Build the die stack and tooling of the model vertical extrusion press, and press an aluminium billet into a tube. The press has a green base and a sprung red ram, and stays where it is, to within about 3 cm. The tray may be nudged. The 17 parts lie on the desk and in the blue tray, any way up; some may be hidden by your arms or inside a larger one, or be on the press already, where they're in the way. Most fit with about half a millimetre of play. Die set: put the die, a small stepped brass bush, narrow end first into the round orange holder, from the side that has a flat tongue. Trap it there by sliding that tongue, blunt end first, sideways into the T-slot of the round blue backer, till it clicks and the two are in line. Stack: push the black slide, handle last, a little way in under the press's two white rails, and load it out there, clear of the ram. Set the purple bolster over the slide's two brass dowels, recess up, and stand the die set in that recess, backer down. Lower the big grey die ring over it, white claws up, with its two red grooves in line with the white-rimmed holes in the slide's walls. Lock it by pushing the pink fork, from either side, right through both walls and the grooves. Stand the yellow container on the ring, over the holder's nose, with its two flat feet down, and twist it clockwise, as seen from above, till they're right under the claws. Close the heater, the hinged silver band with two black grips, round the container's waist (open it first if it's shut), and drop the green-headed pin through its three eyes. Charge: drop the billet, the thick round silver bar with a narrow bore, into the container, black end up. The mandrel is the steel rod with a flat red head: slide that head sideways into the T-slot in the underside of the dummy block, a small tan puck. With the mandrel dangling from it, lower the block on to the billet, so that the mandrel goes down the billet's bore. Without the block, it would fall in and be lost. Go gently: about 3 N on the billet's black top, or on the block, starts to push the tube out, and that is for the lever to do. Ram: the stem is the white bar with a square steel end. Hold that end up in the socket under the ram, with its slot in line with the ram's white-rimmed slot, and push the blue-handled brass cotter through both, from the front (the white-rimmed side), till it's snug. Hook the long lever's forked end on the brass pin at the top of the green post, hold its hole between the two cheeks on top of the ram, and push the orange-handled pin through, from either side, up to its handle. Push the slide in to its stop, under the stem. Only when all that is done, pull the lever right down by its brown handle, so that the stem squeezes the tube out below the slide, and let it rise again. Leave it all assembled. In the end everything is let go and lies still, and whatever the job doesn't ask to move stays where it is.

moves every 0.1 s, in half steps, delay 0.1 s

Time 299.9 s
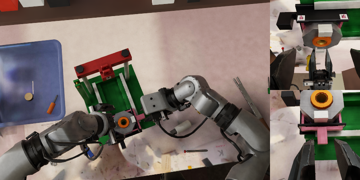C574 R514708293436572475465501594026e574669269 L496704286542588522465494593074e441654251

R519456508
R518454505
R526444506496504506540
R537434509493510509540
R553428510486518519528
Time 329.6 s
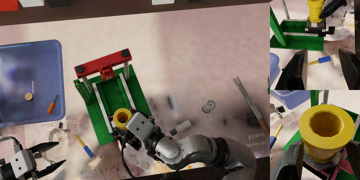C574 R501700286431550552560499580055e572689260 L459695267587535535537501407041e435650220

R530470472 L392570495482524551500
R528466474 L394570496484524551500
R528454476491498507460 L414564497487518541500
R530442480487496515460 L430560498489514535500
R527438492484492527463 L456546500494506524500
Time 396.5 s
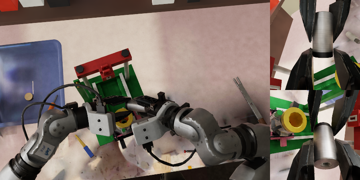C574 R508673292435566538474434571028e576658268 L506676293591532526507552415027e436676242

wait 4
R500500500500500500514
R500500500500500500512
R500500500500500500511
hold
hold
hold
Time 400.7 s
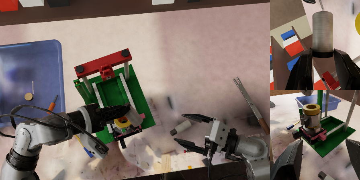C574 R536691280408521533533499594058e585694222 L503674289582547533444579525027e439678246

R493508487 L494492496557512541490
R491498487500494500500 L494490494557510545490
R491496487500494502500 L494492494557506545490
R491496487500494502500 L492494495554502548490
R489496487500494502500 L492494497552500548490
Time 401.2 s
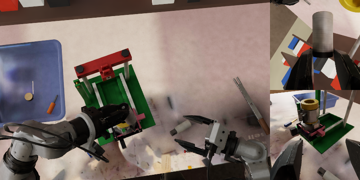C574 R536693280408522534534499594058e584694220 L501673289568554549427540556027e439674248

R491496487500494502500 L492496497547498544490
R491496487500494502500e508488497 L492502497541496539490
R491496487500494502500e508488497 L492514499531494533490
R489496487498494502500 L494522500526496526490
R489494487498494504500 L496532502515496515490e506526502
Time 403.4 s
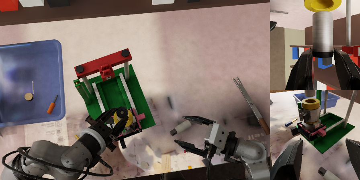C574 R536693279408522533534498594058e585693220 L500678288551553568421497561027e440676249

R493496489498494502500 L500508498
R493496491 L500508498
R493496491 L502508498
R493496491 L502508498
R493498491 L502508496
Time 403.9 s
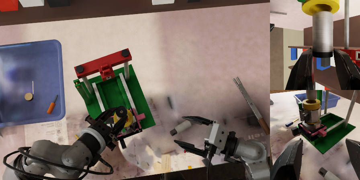C574 R536693279408522533533499594058e585693220 L499680289550553568420497560027e441678249

R493498491 L500506496
R493498491 L502504496
R495496492 L502502496
R495496492 L502500496
R494496494 L502502496
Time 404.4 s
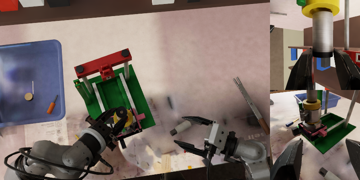C574 R536693279408522532533499594058e585693220 L499680289550553569420497560027e441679249

R494498494 L502502496
R494498494
R494498494
R494498494 L502502496
R494498494
R496498496
R498498496
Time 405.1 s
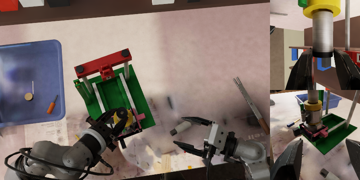C574 R535692279407522531532499595058e585693220 L499680289550553568421497561027e441679249

hold
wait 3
L500498498
L502498498502500498490
hold
hold
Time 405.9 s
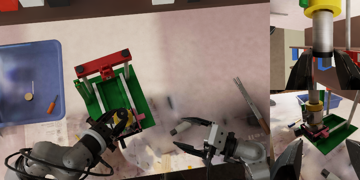C574 R535692278407522531531499595058e585693220 L500681288551552568421497562027e441679249

hold
hold
hold
hold
L498502500
hold
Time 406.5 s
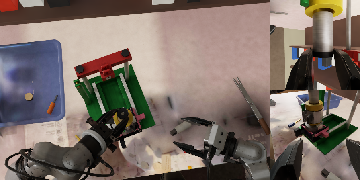C574 R535692278407522531531499595058e585693220 L500680288551552569421497561027e441680248

L500504500
hold
L500506498
L498506498498502502490
L500506500
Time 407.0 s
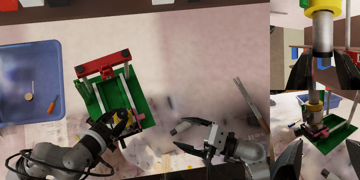C574 R535692278407522531531499595058e585693220 L500681288551552569421497561027e441681248

L500508500
L500512500
L498516500
L500516498
L500516500
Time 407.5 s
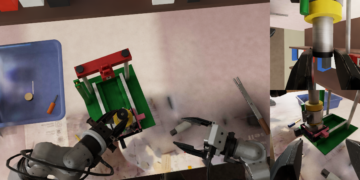C574 R535692278407522531531499595058e585693220 L500683288551552568421498561027e442683248

L500516500
L500514500
L500514498
L500514498
L500514498
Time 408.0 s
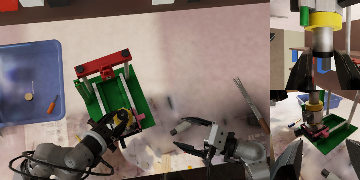C574 R535692278407522531531499595058e585693220 L500686288551552568421498561027e443686247

L500508498
L500508498
L500510498
L500510498
L500508498
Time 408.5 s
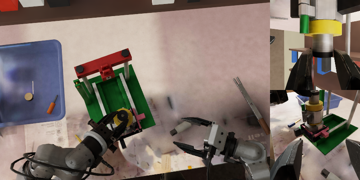C574 R535692278407522531531499595058e585693220 L500688288551552568421498561027e444688246

L500510498
L500508498
L500510498e495500492
L500510498e493498491
L500510498
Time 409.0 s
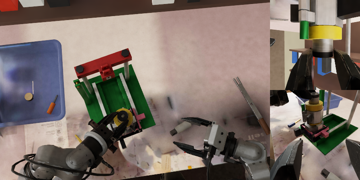C574 R535692278407522531531499595058e585693220 L499690288551552568421498561027e444690245

L500510500
L500510500
L500510498
L500508498
L500504498
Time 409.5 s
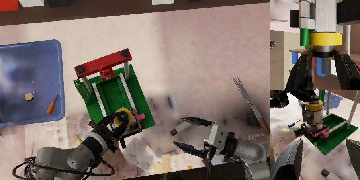C574 R535692278407522531531499595058e585693220 L499691288551552568421498561027e444691244

L500504498
hold
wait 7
L502500500
L502500502500498500490
L502500502500498500514
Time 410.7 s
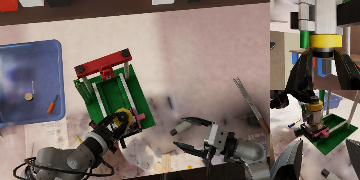C574 R535692278407522531531499595058e585693220 L499692288551553568421497561027e444691244

L502498502500500500514
L502498500500500500512
hold
hold
hold
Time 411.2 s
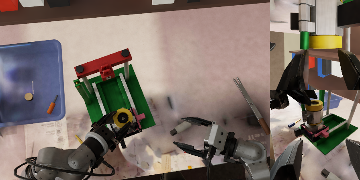C574 R535692278407522531531499595058e585693220 L500692288551553568421497561040e444691244

hold
hold
hold
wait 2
L498496498
L494492494
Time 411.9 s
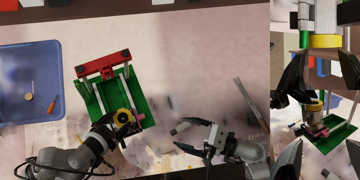C574 R535692278407522531531499595058e585693220 L500692289550553569421497561040e443690244

L491484487
L487478485
L484470479
L482464474
L482462474
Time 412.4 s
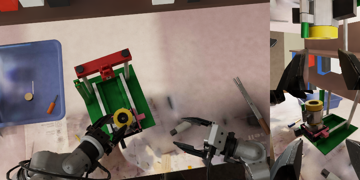C574 R535692278407522531531499595058e585693220 L496687285550553569421495561040e440685242

L486462479
L485448483501500484511
L487430487502500474511
L487408493506498456506
L488396499506496446500
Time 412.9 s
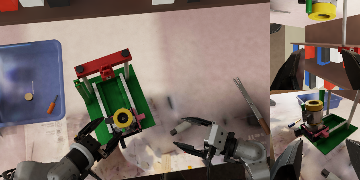C574 R535692278407522531531499595058e585693220 L494675281555546570421502561050e436681239

L490386503509496433500
L489382507510496429500
L487382509510498425500
L485382509510498425500
L477384508512498425500
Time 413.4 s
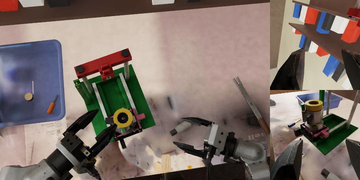C574 R535692278407522531531499595058e585693220 L493650282568508573430536561050e439684241

L469386508512496427500
L456392504514496429500
L448394504516496429500
L434398501516496429500
L426400498518498429500
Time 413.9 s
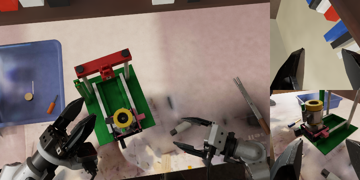C574 R535692278407522531531499595058e585693220 L485625282559464572456560567050e445687248

L412406495520498429500
L402410494520498429500
L390420495520496429500
L384426495520496429500
L380442498520496429500
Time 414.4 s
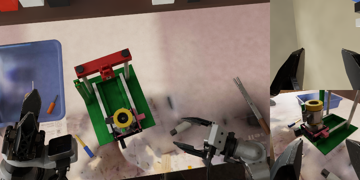C574 R535692278407522531531499595058e585693220 L465604279530428562488562578050e452686256

L378452500520496431500
L375472506520496431500
L373484506520494431500
L373504510518494431500e525492518
L373514510515492433500e519488516
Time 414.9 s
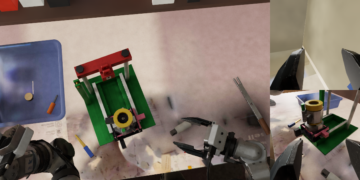C574 R535692278407522531531499595058e585693220 L436596276484414548515546588050e458683263

L374532514515492433500
L376542516515494433500
L384558523513492433500
L392568525511492433500
L407582533507492432500
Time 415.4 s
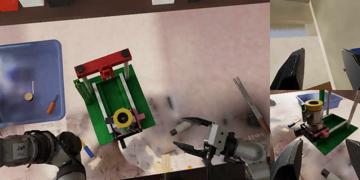C574 R535692278407522531531499595058e585693220 L406607278438430535528521594050e464679267

L419590536505492432500
L438600543501492434500
L450608548499492434500
L468620554495494433500
L481624557493494435500e519482508
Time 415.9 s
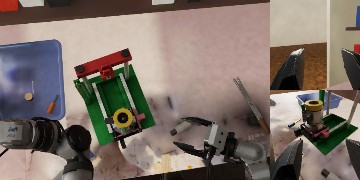C574 R535692278407522531531499595058e585693220 L389633285408472527528502596050e470673270

L501628558489498435500e520484506
L513628559489500437500
L535626559489504437500
L548624558487506439500
L568616552483510440500
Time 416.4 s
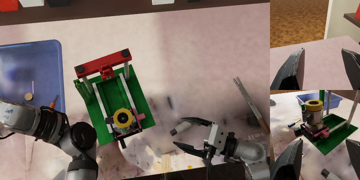C574 R535692278407522531531499595058e585693220 L391667295407526525525496597050e474669271

L579608546481512442500
L595598542480514446500
L603592538480516448500
L607588537480518452500
L606586535482518454500
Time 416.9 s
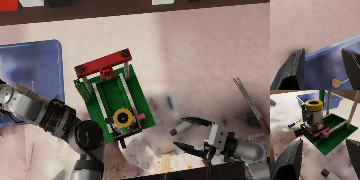C574 R535692278407522531531499595058e585693220 L411694303431568525532497595050e479665272

L590576531485516461500
L578570530489516467500
L546554526493512481500
L518544522497508492500
L499526518
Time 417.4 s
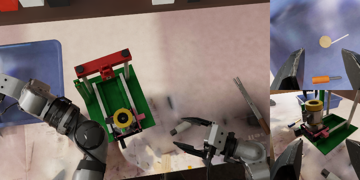C574 R535692278407522531531499595058e585693220 L427714306455587522539497592050e480666272

L489510515504502506500
L487494513503502510500
L487484511503502510500
L489480511503502510500
L489478509503502510500
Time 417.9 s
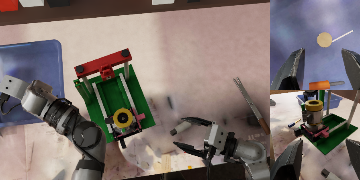C574 R535692278407522531531499595058e585693220 L427718307456587522539496592050e479668272

L487478509503502510500
L489478509501502508500
L489478509501502508500
L489478509503502508500
L491478509503502510500
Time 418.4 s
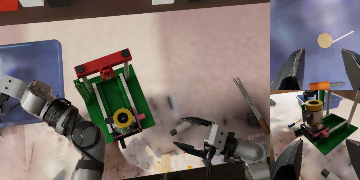C574 R535692278407522531531499595058e585693220 L427718307456587522538496592050e479668272

L491476509503502510500
L491476509503502510500
L487476509503502510500
L487476509503502510500
L489476509503502510500
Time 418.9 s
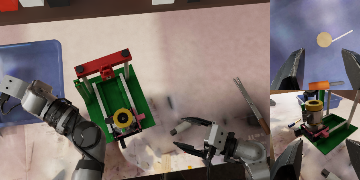C574 R535692278407522531531499595058e585693220 L427718307456587522539496592050e479669272

L485480511503502510500
L483484511503502510500
L483488513503502512500
L483488513503502510500
L483486513503502510500
L485486513503502510500
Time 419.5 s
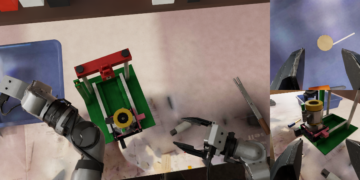C574 R535692278407522531531499595058e585693220 L426720308456587523539496592050e478669272

L485486513503502510500
L483488511503502510500
L483488513503502510500
L485486511503502510500
L485484513503502510500
